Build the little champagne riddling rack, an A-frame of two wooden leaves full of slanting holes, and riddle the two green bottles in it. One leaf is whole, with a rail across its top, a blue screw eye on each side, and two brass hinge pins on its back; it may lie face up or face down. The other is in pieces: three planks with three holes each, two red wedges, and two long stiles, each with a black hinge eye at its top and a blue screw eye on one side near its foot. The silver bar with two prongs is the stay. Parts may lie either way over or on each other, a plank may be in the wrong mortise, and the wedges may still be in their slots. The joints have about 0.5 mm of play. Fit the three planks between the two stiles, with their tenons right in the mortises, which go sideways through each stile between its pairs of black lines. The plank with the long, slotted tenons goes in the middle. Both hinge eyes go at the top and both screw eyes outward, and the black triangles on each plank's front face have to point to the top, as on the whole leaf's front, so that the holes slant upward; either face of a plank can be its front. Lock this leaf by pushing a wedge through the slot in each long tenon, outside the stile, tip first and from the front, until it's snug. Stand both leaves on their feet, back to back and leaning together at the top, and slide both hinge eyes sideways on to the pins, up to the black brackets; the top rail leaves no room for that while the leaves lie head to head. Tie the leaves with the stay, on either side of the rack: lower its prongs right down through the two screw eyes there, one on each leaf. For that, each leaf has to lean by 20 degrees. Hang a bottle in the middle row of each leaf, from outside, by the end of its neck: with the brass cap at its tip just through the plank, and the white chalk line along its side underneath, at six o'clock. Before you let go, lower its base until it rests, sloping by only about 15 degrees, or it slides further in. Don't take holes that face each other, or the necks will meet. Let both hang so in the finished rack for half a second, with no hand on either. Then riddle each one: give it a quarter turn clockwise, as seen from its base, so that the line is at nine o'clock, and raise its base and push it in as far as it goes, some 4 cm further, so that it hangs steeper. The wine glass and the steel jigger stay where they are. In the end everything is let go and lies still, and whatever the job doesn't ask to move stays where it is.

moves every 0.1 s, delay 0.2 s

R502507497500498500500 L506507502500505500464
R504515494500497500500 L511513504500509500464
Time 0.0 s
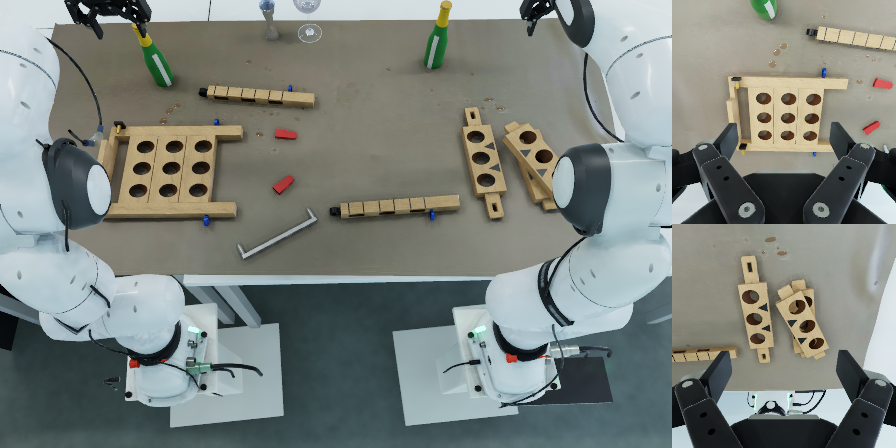C567 R606705437503600492600497502088e599653325 L386708440500600496600500502088e392654324

R509534486501493501500 L525529510500521500464
R514549479502489501500 L536543516501530499481
R521566467503485502500 L549559521502540499500
R524576456504482502500 L556569523502547499500
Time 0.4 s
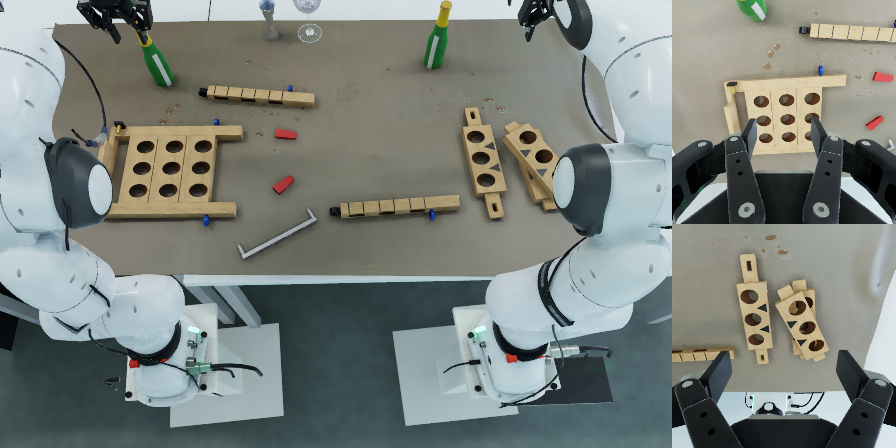C567 R607713437503600491600498506088e599653323 L391714443500600496599499486051e393655326

R526582449505481502500 L560574523501550499500
R526584446505480502500 L561575523501552500500
R525584446505480502500 L559574525502553500500
R525583447506479502500 L558573526503553501500
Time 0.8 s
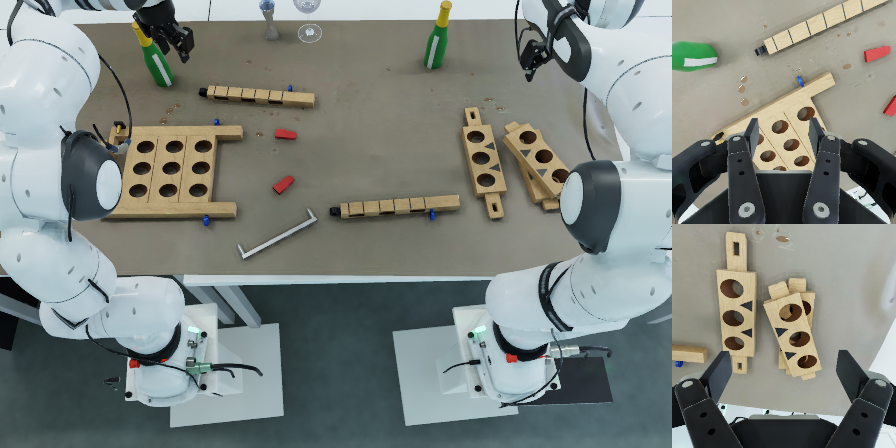C567 R614738428502600493597500524088e600651315 L410736449501600496580497440052e395657333

R523575453505481501500 L557572527503553501500
R521567457505483501500 L557571528502553501500
R516548467504487500500 L553565527502550501500
R513532475504489500500 L549559529502546501500
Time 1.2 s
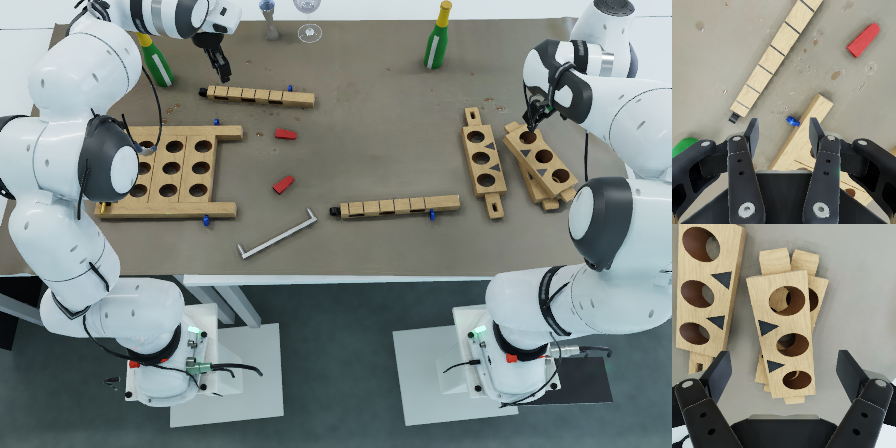C567 R621764415499600496591502541088e601651309 L430759456500600497536498407052e398663345

R509514484503493499500 L537543526503535501500
R507502491503495499500 L527530523503526501500
R506496494503497498500 L514514518502516501500
R506494496503497498500 L505503514502509501500
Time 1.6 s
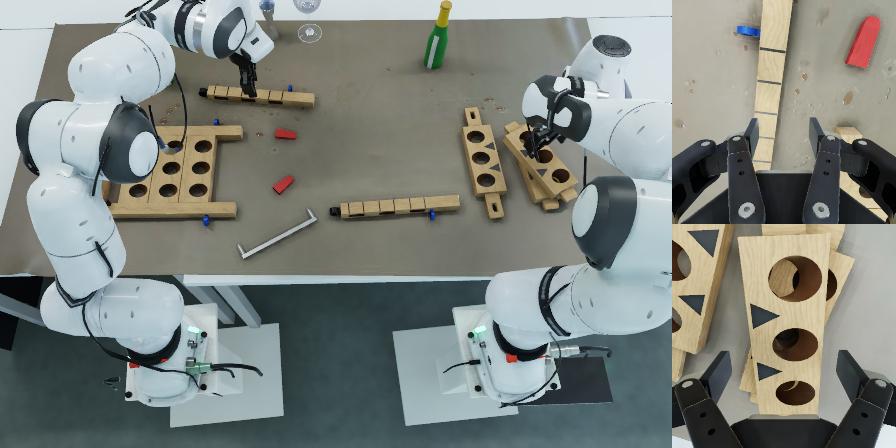C567 R622773410498600497588503548088e602651309 L443776461500600498497498400052e401670355

R506494495503498498500 L500497511502505501500
R506495495502498499500 L499495508502503501500
R505495494 L498496506502502501500
R503496495 L498497505502502501500
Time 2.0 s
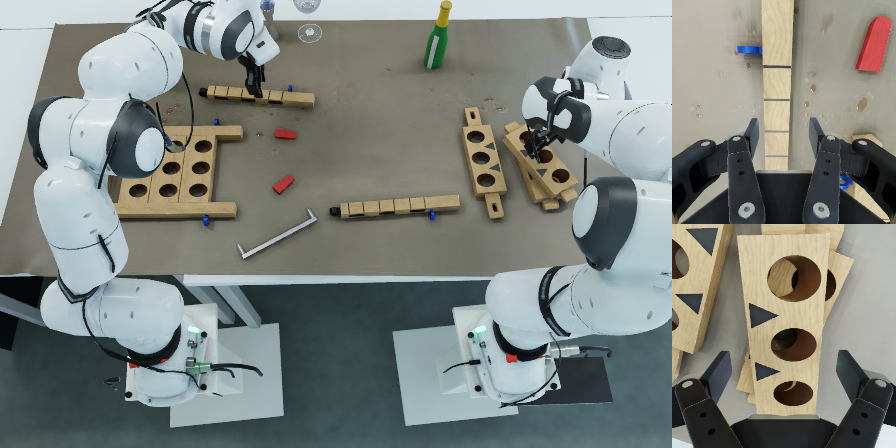C567 R623773410499600498587501549088e602651308 L445777463500600499491499400052e402673358

R502498497 L498498504
L499499503
L500500502
R500502502
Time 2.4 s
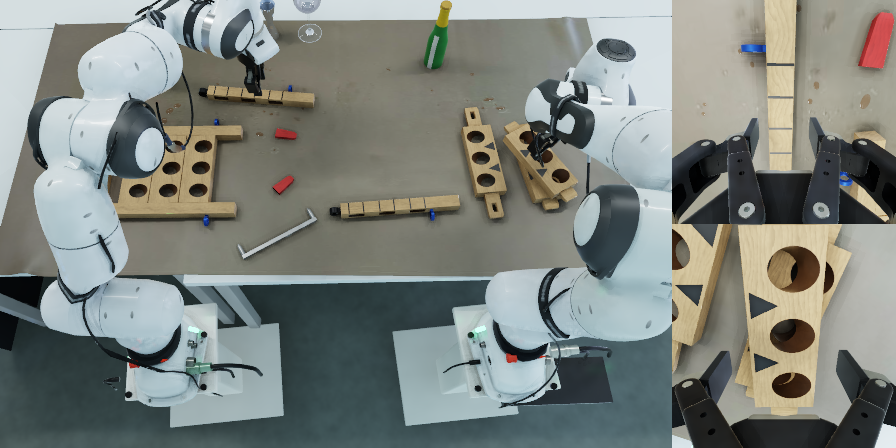C567 R624771408499600500587501550088e602651305 L445777464499600500490500401052e402673358

R500502502
R500502502
R500502502
R500502502
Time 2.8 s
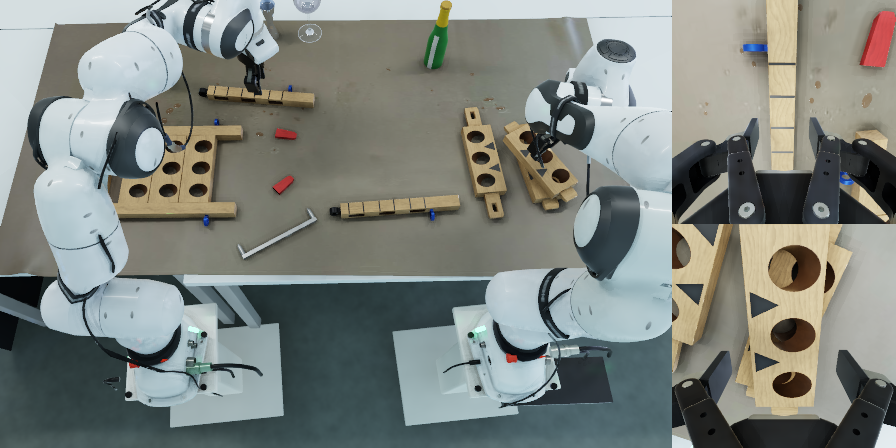C567 R624772408500600500587501550088e602651305 L445777464499600500489500401052e402673358

R500502502
R500502502
R500502502
R500502502
R500501502
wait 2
R500499502
R500499502
hold
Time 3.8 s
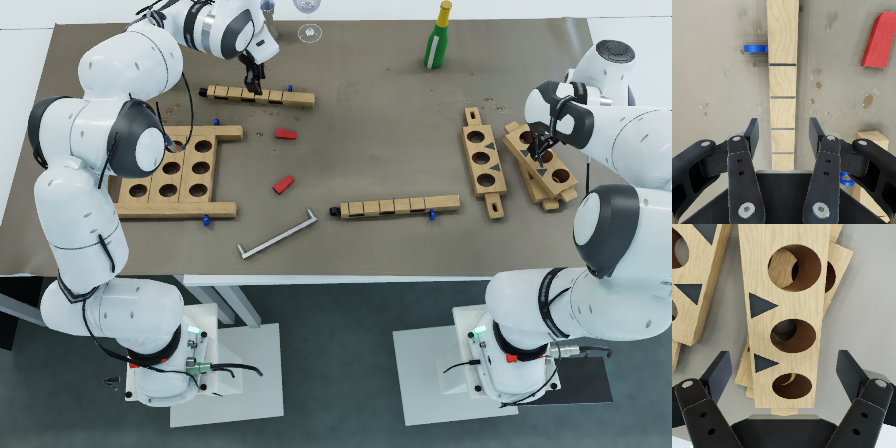C567 R624772408500600499587501550088e602651306 L445777464499600500489500401052e402673358

hold
hold
hold
R499502499
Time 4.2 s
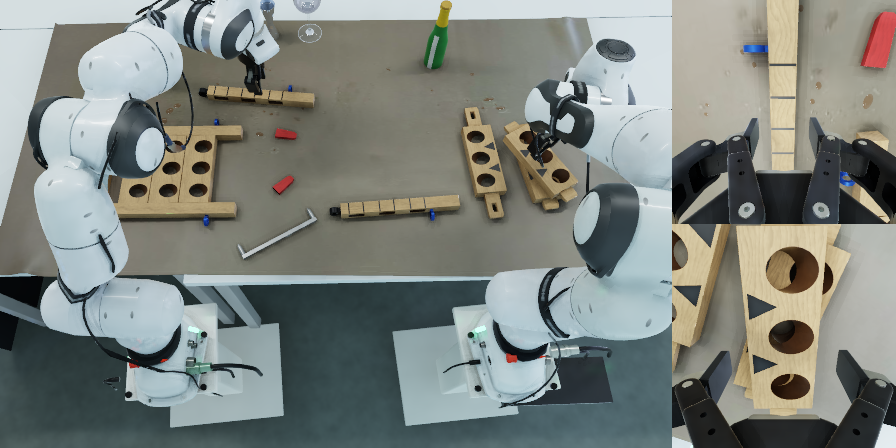C567 R624772409500600499587501550088e602651306 L445777464499600500489500401052e402673358

R499505499
R499510500
R499515500
R498521500
R498525499
R497526498
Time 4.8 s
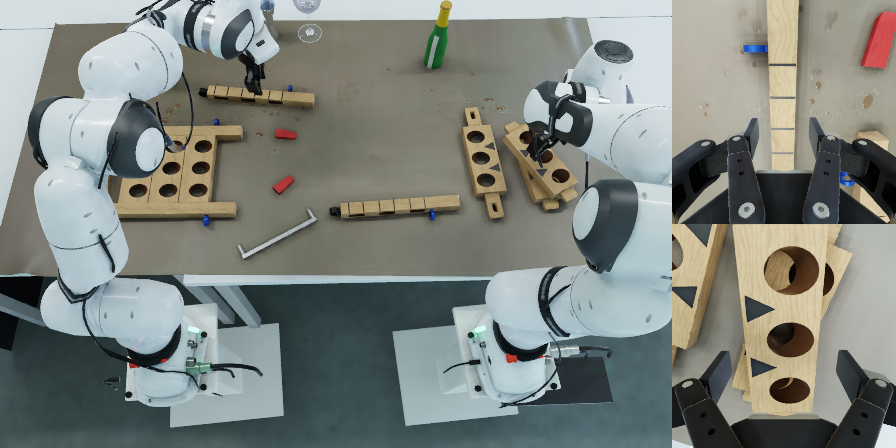C567 R624775409500600499587501550088e602651309 L445777464499600500489500401052e402673358

R497525498
R497521498
R496517497
R496513497
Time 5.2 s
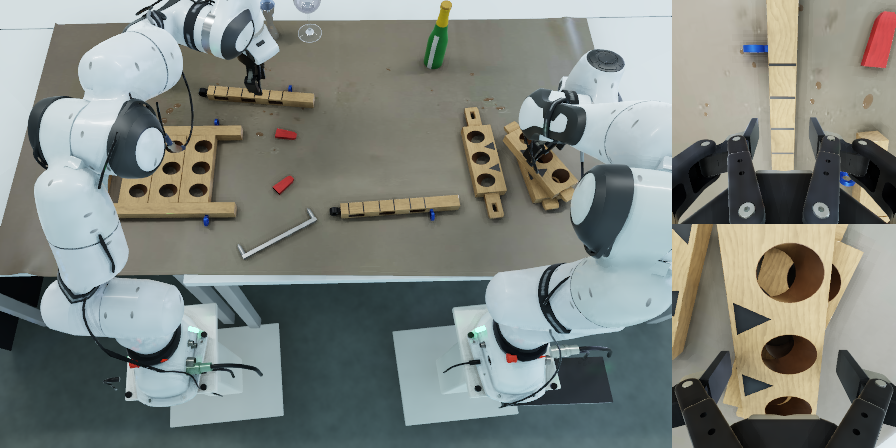C567 R625782410501600498587500550088e602651314 L445777464499600500489500401052e402673358

R496509497
R496506497
R496503497
R496502497
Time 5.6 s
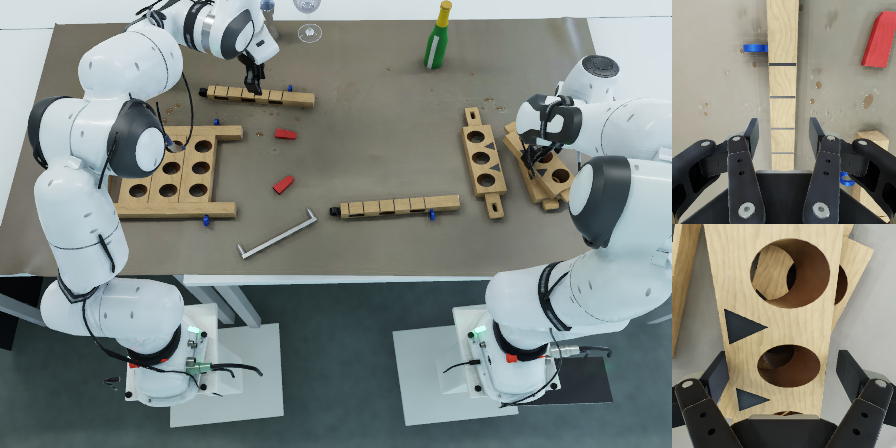C567 R625785410501600498587500550088e602651316 L445777464499600500489500401052e402673358

R496501497
R496501497
R496501497
R496500497
R496499498
